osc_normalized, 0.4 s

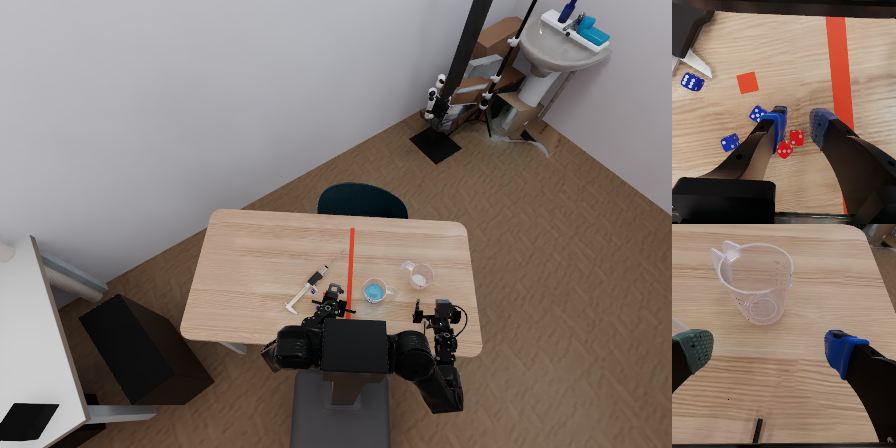R 238 -304 101, 87 3 -49, 3 -100 1, 95. L 235 55 38, 45 -9 -89, -20 -98 0, 22. Camera -121 39 1347, 47 2 -88, 5 -100 0

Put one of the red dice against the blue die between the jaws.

[0.000, 0.000, 0.000, 0.000, 0.000, 0.000, -0.99, -0.025, -0.004, -0.105, 0.001, -0.001, -0.001, 0.54]
